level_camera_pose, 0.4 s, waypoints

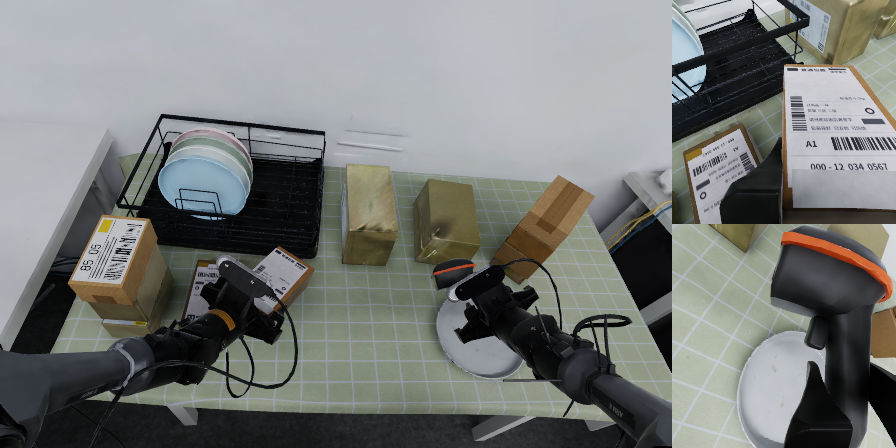R 332 629 329, 8 76 65, 81 -42 40, 40. L -63 647 325, 36 63 69, 85 8 -52, 78. Camera 765, 8 79 61, 99 -11 0
R583657332508576565581458540040 L484662331536563569585508448078

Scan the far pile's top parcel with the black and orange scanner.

R592669328497590543592486536000 L470660333520554582596505474038
